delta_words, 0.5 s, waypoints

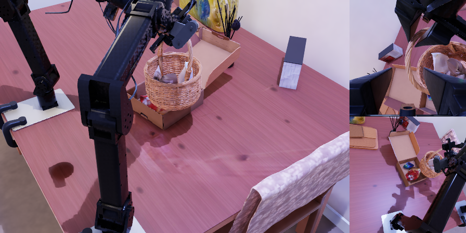R 22 512 982, 38 55 74, 66 -72 20, 15. L -46 486 1013, 87 50 2, -36 64 -68, 51. Camera 854, 0 64 77, 100 0 0

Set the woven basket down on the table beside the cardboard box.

R up 1 tipaway 0 close 15 L right 13 down 4 near 2 tipaway 0 close 1
